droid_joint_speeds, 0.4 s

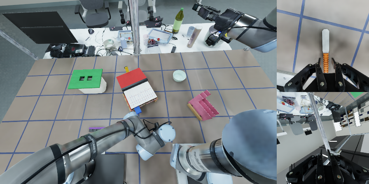R joints 64 -77 67 6 23 21, 705 -298 568, 77 64 2, -62 73 30, 22. L joints -146 -114 -114 -42 91 201, 195 -144 25, 0 -1 -100, 97 24 0, 44. Camera 181 -34 810, 42 3 -91, -2 -100 -5

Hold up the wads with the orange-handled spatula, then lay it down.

[0.00, 0.00, 0.00, 0.00, 0.00, 0.00, 0.75, 0.00, -0.02, -0.01, 0.02, 0.00, 0.00, 0.49]
